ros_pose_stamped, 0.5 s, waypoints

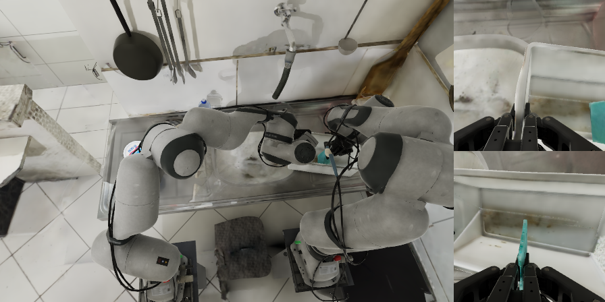R 346 -446 123, -7 22 -97, -18 -96 -21, 7. L 398 -285 99, 45 -14 -88, -16 -98 7, 15. Camera -104 36 1135, 47 -3 -88, -11 -99 -2
right_pose: {position: {x: 0.3461, y: -0.4461, z: 0.1229}, orientation: {x: -0.989, y: 0.086, z: 0.047, w: 0.109}}
right_gripper: {position: 0.0069}
left_pose: {position: {x: 0.3979, y: -0.2846, z: 0.0991}, orientation: {x: 0.967, y: -0.069, z: 0.238, w: 0.054}}
left_gripper: {position: 0.0149}

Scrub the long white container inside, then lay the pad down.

right_pose: {position: {x: 0.3488, y: -0.3856, z: 0.1106}, orientation: {x: -0.970, y: 0.072, z: 0.064, w: 0.224}}
right_gripper: {position: 0.0005}
left_pose: {position: {x: 0.3974, y: -0.2819, z: 0.0970}, orientation: {x: 0.969, y: -0.058, z: 0.236, w: 0.051}}
left_gripper: {position: 0.0000}
